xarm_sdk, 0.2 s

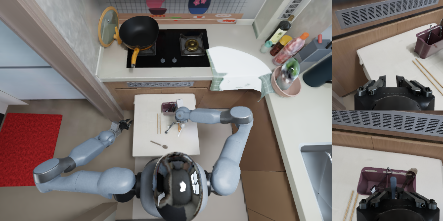R 545 -73 210, 51 8 -86, 15 -99 0, 11. L 437 300 215, 62 -35 -71, -49 -87 0, 23. Camera 64 31 1416, 35 -2 -94, -3 -100 1
right.set_servo_cartesian([544.6, -73.2, 210.3, -180.0, -30.8, 8.6])
right.set_gripper_position(90)
left.set_servo_cartesian([437.1, 300.4, 214.7, 180.0, -45.1, -29.6])
left.set_gripper_position(187)

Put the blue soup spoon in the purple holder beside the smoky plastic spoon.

right.set_servo_cartesian([569.4, -74.6, 237.5, -180.0, -39.9, 7.2])
right.set_gripper_position(0)
left.set_gripper_position(194)
